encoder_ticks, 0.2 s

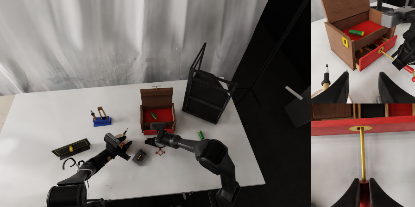R joints 52 111 -71 -19 41 64, 303 -22 44, 29 2 -96, -4 -100 -3, 13. L joints -3 80 -17 59 -50 -30, 286 147 150, 65 -66 -38, -71 -70 1, 38. Camera -121 25 1057, 56 -4 -82, -9 -100 -1
2637,3313,1246,1836,2520,2775,13,2016,2960,1855,2719,1477,1707,38

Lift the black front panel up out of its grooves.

2681,3277,1301,1825,2513,2827,0,2016,2960,1855,2719,1477,1707,40
